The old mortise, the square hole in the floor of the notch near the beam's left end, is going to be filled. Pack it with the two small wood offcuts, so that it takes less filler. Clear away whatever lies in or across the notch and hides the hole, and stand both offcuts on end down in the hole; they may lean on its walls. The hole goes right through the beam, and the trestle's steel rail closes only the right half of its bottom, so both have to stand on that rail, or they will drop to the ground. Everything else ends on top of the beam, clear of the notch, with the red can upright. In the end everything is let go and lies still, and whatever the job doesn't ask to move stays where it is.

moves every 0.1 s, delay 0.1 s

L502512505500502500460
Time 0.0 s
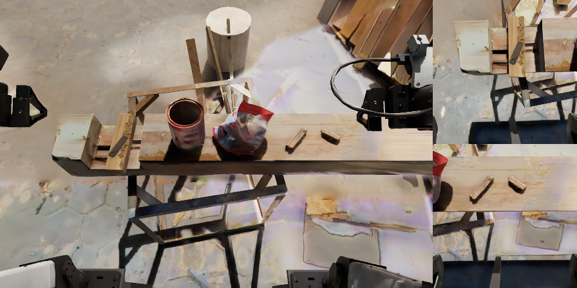C561 R583599312500588548600497505098 L409594317502588548600499497098

L504524510499504500460
L505534515499505500463
L506532519502507501484
L506530522504507501491
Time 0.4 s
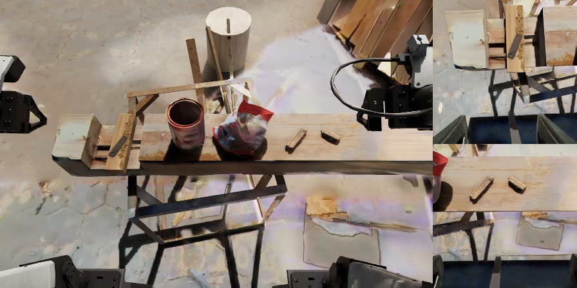C561 R583599312500588548600497505098 L410604319504590543600498495049

L507530524505508501500
L508529525505508500500
L508530526505508500500
L508532527504508500500
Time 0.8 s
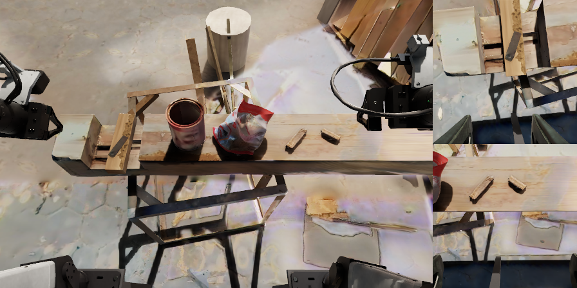C561 R583599312500588548600497505098 L411616324506591542599499489045

L508535526503509500500
L508535526503509500500
L508535526503509499500
L509534526504509499500
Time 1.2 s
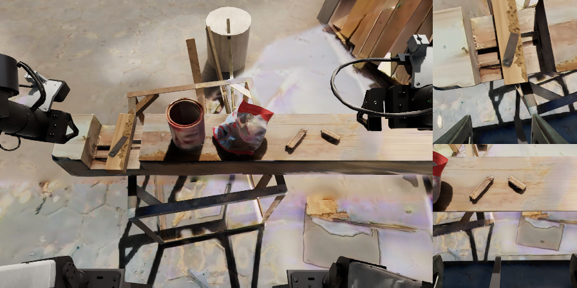C561 R583599312500588548600497505098 L413628329508591540598499482045

L509535526504509499500
L510535525503509499500
L510535525503508499500
L510535525503508499500
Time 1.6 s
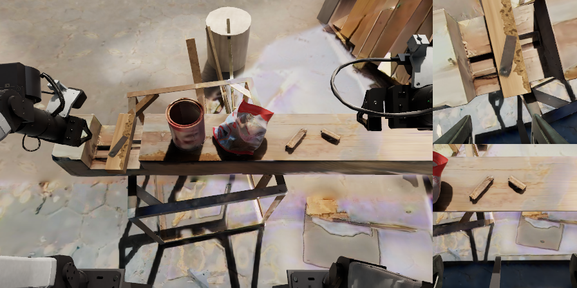C561 R583599312500588548600497505098 L415641335511592538597499475045

L510536524503508499500
L510536524503509499500
L510537523503509499500
L508524517503507499500
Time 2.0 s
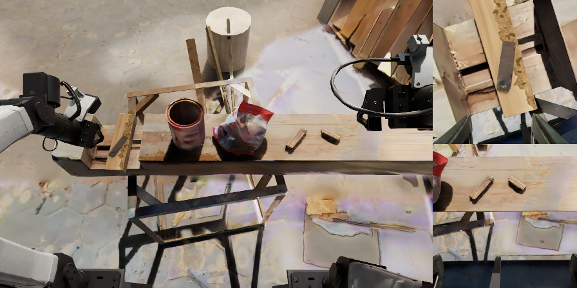C561 R583599312500588548600497505098 L417654341513592537595498469045

L508522516503506499500
L508519515503506499500
L508523514502506499500
L507518509500505498500
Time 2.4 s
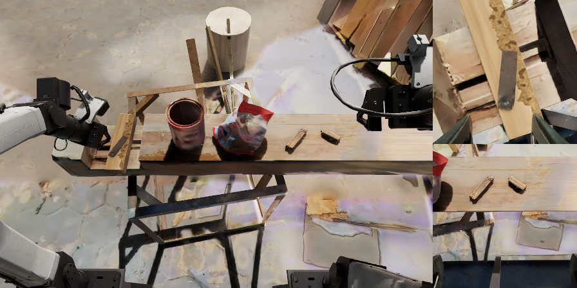C561 R583599312500588548600497505098 L418661345515592537594499465045

L507515508501505498500
L507512507501504498500
L507512508501504499500
L507512506500504499500
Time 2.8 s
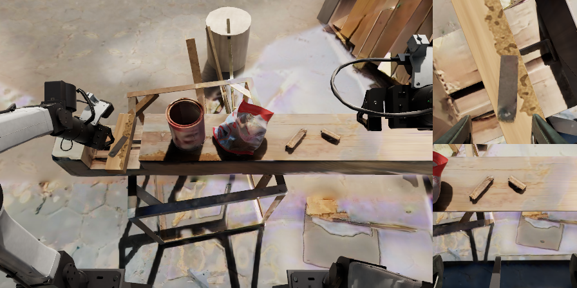C561 R583599312500588548600497505098 L418666347516592537593499462045

L506511506500504499500
L505509507501504498500
L505509507501503498500
L505507508501503498500
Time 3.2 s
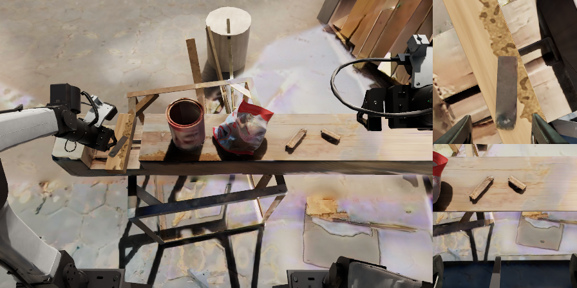C561 R583599312500588548600497505098 L419669348516592535592499460045

L505505507501503498500
L505502506501503498500
L505499506502502498500
L504498506502502499500
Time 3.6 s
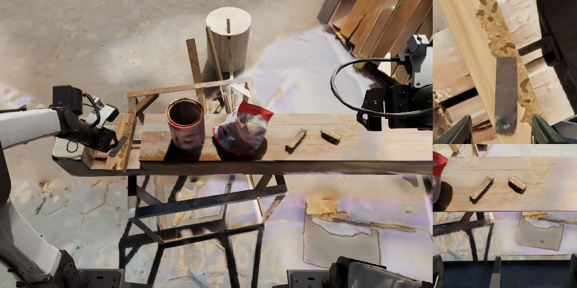C561 R583599312500588548600497505098 L419671348517592535591498459045

L504498506
L504499505
L504499504
L503500503
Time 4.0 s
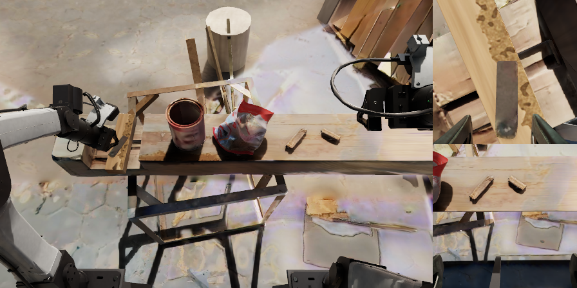C561 R583599312500588548600497505098 L420671349517592536591499459045

L502500501
hold
hold
hold
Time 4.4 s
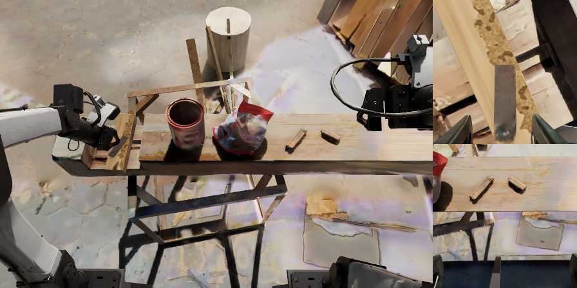C561 R583599312500588548600497505098 L420671350518592536591498458045

L501507503502500500500
L502513507503501500500
L502520505
L502524500
L501521497
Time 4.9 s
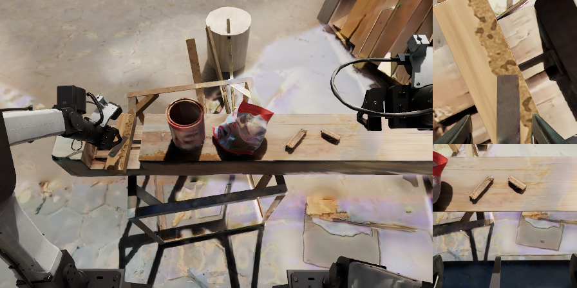C561 R583599312500588548600497505098 L421674352519591538590499457045

L501517495
L500514494499500500500
L500513493
L500514491
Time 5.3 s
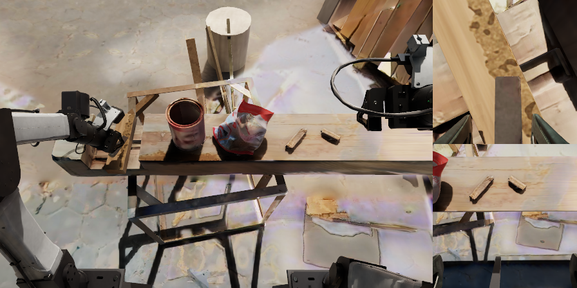C561 R583599312500588548600497505098 L421678352519590539590500457045

L500515490497500500500
L500515489496500500500
L500513491496500500500
L500509492
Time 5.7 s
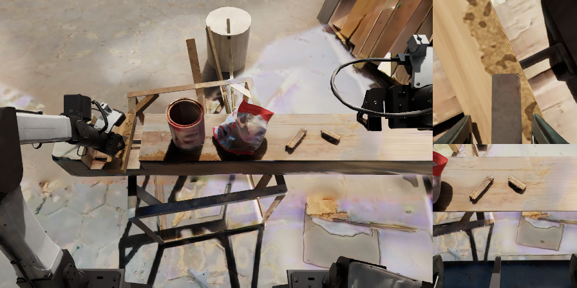C561 R583599312500588548600497505098 L421681351519591537590499457045

L500506493
L500505494
L500504494
L500504494
L500504494
L500504494
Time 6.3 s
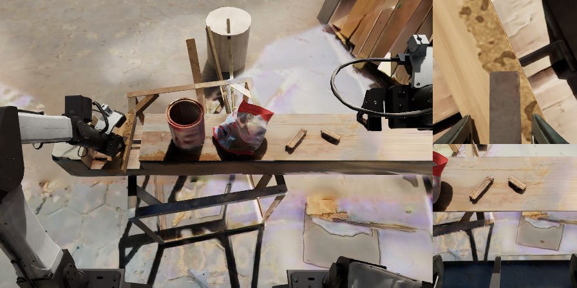C561 R583599312500588548600497505098 L421682351519591536590499457045

L500504495
L500503496
L500502496
L500502496499500500460
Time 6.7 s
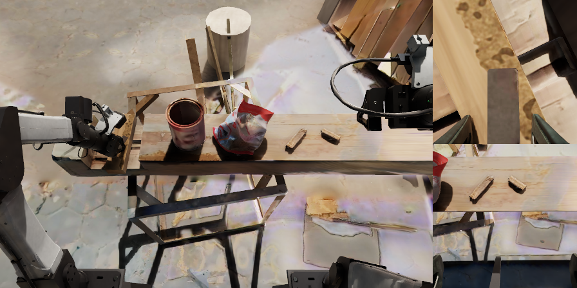C561 R583599312500588548600497505098 L421682350519591536590498457045

L500503496499500500460
L500503496499500500476
L499503496499499500478
L499502496499499500478
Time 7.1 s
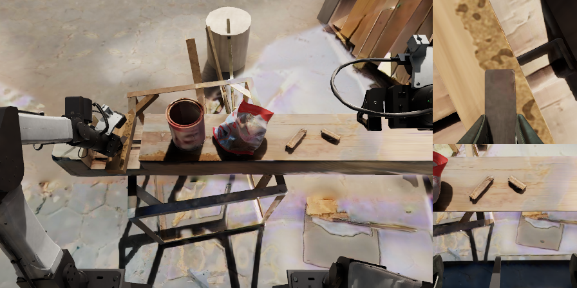C561 R583599312500588548600497505098 L421682350519591537590498456023

L499503496499499500478
L499503496
L499503496
L499503496
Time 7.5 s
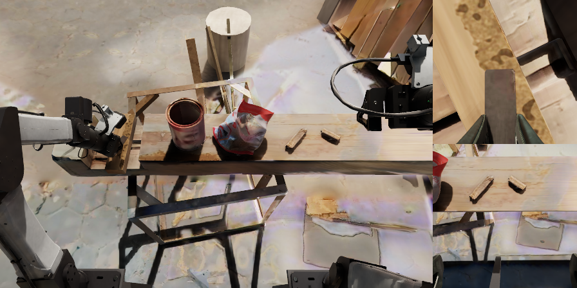C561 R583599312500588548600497505098 L421682350519591537590499456023

L499503496
L499503496
L499503496
L499503496
L499503496
L499497496
L499492496
L499492496
L499493496
L499493496
L499493496
L499493496
L499493496
L499493497
L499493500
L499494503
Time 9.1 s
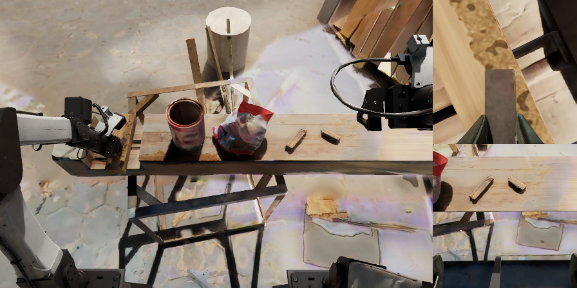C561 R583599312500588548600497505098 L421682348520592534590497457023

L498495506
L498496506
L498496506
L499497506
L499497506
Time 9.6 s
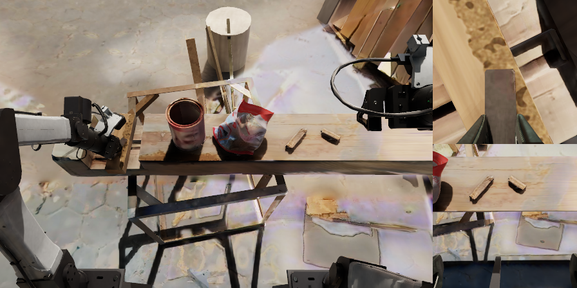C561 R583599312500588548600497505098 L422681348520592534590497457023

L499498505
L499498504
L500499503
hold
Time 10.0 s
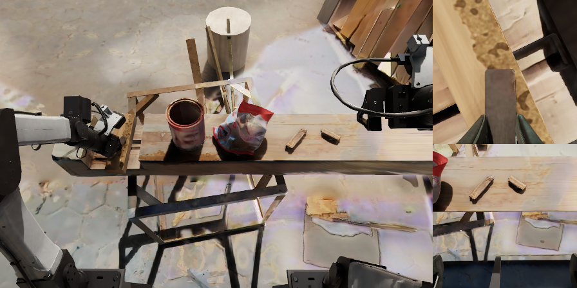C561 R583599312500588548600497505098 L421681349519592535590498457023

hold
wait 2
L501486501
L502473500
L511465499500498500490
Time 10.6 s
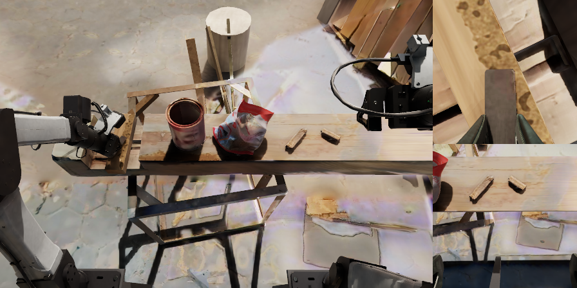C561 R583599312500588548600497505098 L421680349519591536590498457023

L520466497499495500490
L530475492497493500490
L532483488495491499490
L532488487494489500490
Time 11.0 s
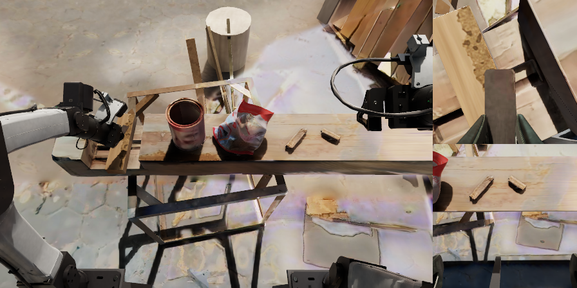C561 R583599312500588548600497505098 L428668351518590540591500459023

L531488490495488500490
L532493492497487500490
L532498492498487500490
L519502493498489501490
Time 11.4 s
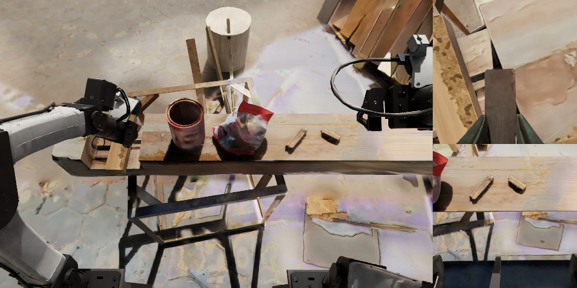C561 R583599312500588548600497505098 L440664348515591539594499467023

L516506495498490501490
L514508496498490501490
L515510497498491501490
L513510497498494501490
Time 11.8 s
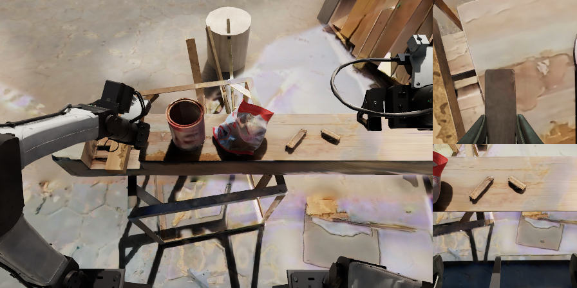C561 R583599312500588548600497505098 L447664347512591540597498475023

L508514499498495501490
L504518501498495502490
L503521501498496502490
L504521499498497502490
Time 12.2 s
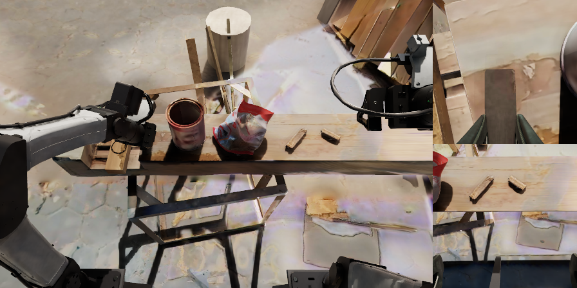C561 R583599312500588548600497505098 L450665346511591541598498479023

L503520499498498502490
L503521498498498502490
L502523496497498502490
L501522495497499502490
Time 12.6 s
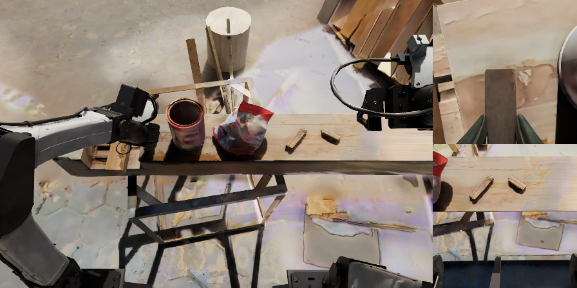C561 R583599312500588548600497505098 L452666347511590542598498481023

L499520494497499503490
L498519493496500503490
L497518493496500503490
L497518493496500503490
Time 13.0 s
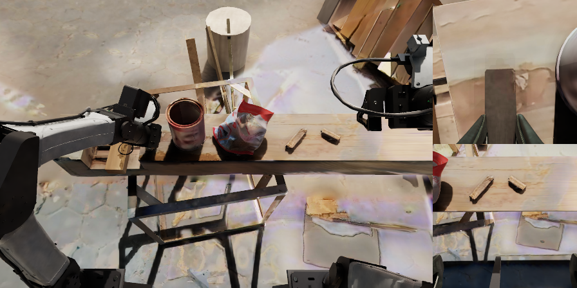C561 R583599312500588548600497505098 L453667348511590543598497481023

L497518493496500503490
L497516493496500503490
L498510495497500502490
L499503498
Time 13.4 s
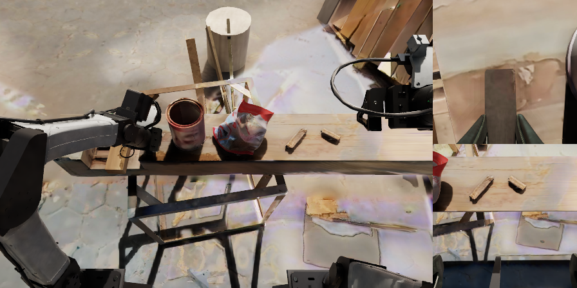C561 R583599312500588548600497505098 L452671346509591540598499481023

hold
hold
L500500499500500500540
L500500499500500500540
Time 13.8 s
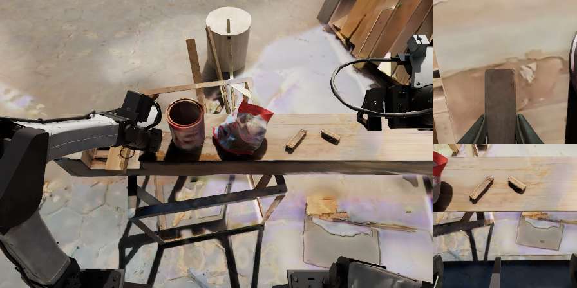C561 R583599312500588548600497505098 L452672346508591540598499482026

L500500499500500500540
L500500500500500500511
L500500500500500500506
hold
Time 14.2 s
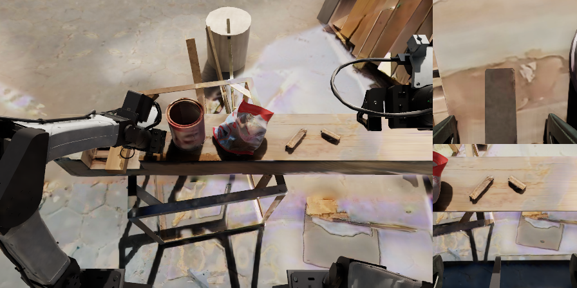C561 R583599312500588548600497505098 L452672346508591540598500481069

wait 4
L495487501
L489474502
L477469506499498500500
L468463513500497499500
L462468518500496499500
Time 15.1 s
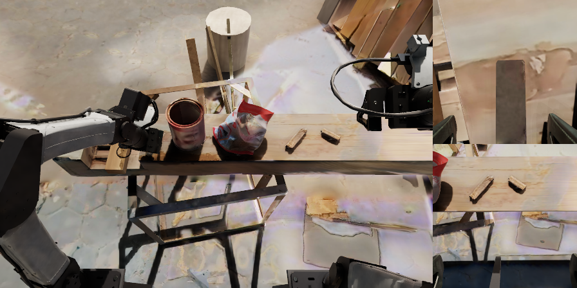C561 R583599312500588548600497505098 L449669346506593537599500484069

L460478516498497499500
L464493512497498499500
L466505511496498499500
L472518509495499499500
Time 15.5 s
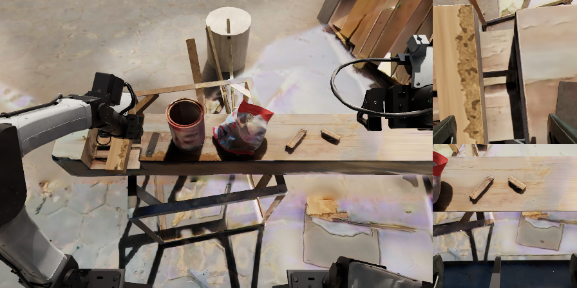C561 R583599312500588548600497505098 L435664352503592538600500492069

L478523508495499499500
L483520508497500499500
L491508510
L492504513
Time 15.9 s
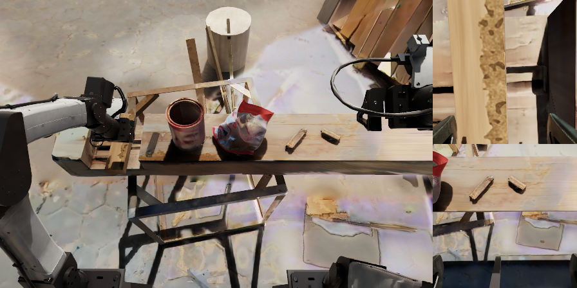C561 R583599312500588548600497505098 L427672352501595531600500496069

L493503513503501498500
L492505513
L492505511501500499500
L493503511
